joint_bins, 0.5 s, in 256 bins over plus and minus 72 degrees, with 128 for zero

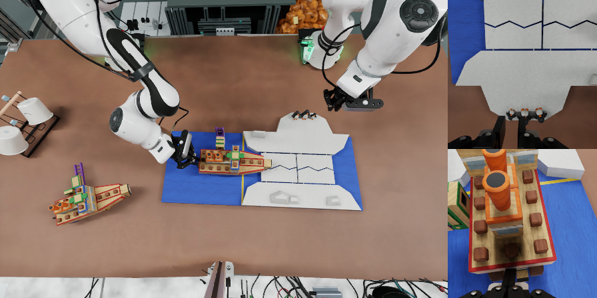R joints 19 32 14 -108 44 154 -88, 576 -97 100, 8 54 -84, 99 -16 -1, 0. L joints 1 -14 -18 -132 -4 118 -11, 448 391 285, 0 0 -100, -5 -100 0, 18. Camera 826 30 936, -33 -2 -94, 0 100 -2

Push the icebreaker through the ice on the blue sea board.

130 135 133 135 131 135 132 1 128 129 128 128 128 128 128 52
